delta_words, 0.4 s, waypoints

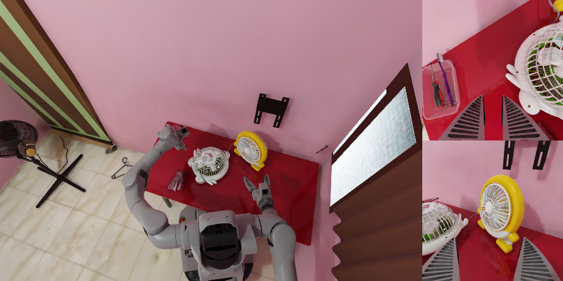R 229 1235 558, -10 40 91, 99 -3 12, 119. L -221 1280 805, 13 94 32, 63 17 -76, 33. Camera 1410, -2 83 55, 100 3 0

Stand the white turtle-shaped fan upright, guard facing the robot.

L right 19 up 26 near 32 tipnear 5 cw 3 tipleft 5 open 1
